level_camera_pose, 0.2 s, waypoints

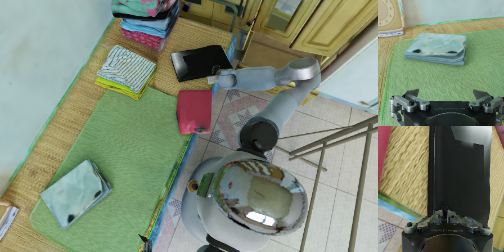R 148 1185 741, -16 75 64, -18 -66 73, 10. L -255 1054 -205, -66 58 48, 60 2 80, 103. Camera 1233, 0 95 30, 100 0 0
R537796435484575564482434573010 L436763199434558548560502580103

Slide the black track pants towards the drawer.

R538798430486577563483436575000
